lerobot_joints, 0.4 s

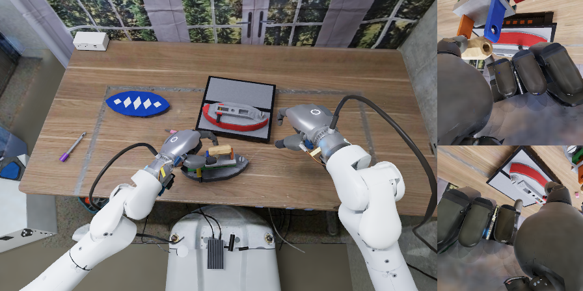R joints -70 -31 2 -154 -59 -17 63, 438 -167 252, 16 14 -98, -97 23 -12, 43, tips -71 -138 228, -69 -192 229, -31 -144 132, -12 -150 119, 3 -158 114. L joints 70 45 24 -137 27 23 -8, 427 10 163, 7 -62 -78, 99 12 0, 26, tips -66 147 221, -66 183 222, -29 146 128, -12 151 120, 5 160 111. Camera 121 -9 855, 42 1 -91, 0 -100 -2
{"right_j1.pos": -70.1, "right_j2.pos": -31.1, "right_j3.pos": 1.7, "right_j4.pos": -154.0, "right_j5.pos": -59.3, "right_j6.pos": -17.5, "right_j7.pos": 63.3, "right_grip.pos": 45, "right_thumb_x.pos": -70.6, "right_thumb_y.pos": -137.8, "right_thumb_z.pos": 228.1, "right_index_x.pos": -69.5, "right_index_y.pos": -191.8, "right_index_z.pos": 228.9, "right_middle_x.pos": -31.1, "right_middle_y.pos": -144.4, "right_middle_z.pos": 131.7, "right_ring_x.pos": -12.2, "right_ring_y.pos": -150.1, "right_ring_z.pos": 119.5, "right_little_x.pos": 2.7, "right_little_y.pos": -158.0, "right_little_z.pos": 114.4, "left_j1.pos": 69.8, "left_j2.pos": 45.4, "left_j3.pos": 24.0, "left_j4.pos": -137.3, "left_j5.pos": 27.4, "left_j6.pos": 23.4, "left_j7.pos": -7.7, "left_grip.pos": 27, "left_thumb_x.pos": -66.3, "left_thumb_y.pos": 146.8, "left_thumb_z.pos": 220.8, "left_index_x.pos": -65.7, "left_index_y.pos": 182.7, "left_index_z.pos": 221.7, "left_middle_x.pos": -29.2, "left_middle_y.pos": 145.9, "left_middle_z.pos": 128.5, "left_ring_x.pos": -11.6, "left_ring_y.pos": 151.3, "left_ring_z.pos": 120.4, "left_little_x.pos": 4.6, "left_little_y.pos": 160.3, "left_little_z.pos": 111.3}

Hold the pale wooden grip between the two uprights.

{"right_j1.pos": -70.1, "right_j2.pos": -31.1, "right_j3.pos": 1.7, "right_j4.pos": -154.0, "right_j5.pos": -59.3, "right_j6.pos": -17.5, "right_j7.pos": 63.3, "right_grip.pos": 47, "right_thumb_x.pos": -70.4, "right_thumb_y.pos": -138.3, "right_thumb_z.pos": 228.0, "right_index_x.pos": -69.4, "right_index_y.pos": -191.7, "right_index_z.pos": 228.9, "right_middle_x.pos": -31.1, "right_middle_y.pos": -144.4, "right_middle_z.pos": 131.6, "right_ring_x.pos": -12.2, "right_ring_y.pos": -150.1, "right_ring_z.pos": 119.6, "right_little_x.pos": 2.7, "right_little_y.pos": -158.0, "right_little_z.pos": 114.4, "left_j1.pos": 70.0, "left_j2.pos": 45.2, "left_j3.pos": 24.8, "left_j4.pos": -135.2, "left_j5.pos": 27.7, "left_j6.pos": 21.7, "left_j7.pos": -6.2, "left_grip.pos": 0, "left_thumb_x.pos": -66.3, "left_thumb_y.pos": 146.8, "left_thumb_z.pos": 220.8, "left_index_x.pos": -65.7, "left_index_y.pos": 182.7, "left_index_z.pos": 221.7, "left_middle_x.pos": -29.2, "left_middle_y.pos": 145.9, "left_middle_z.pos": 128.5, "left_ring_x.pos": -11.5, "left_ring_y.pos": 151.3, "left_ring_z.pos": 120.5, "left_little_x.pos": 4.6, "left_little_y.pos": 160.3, "left_little_z.pos": 111.3}
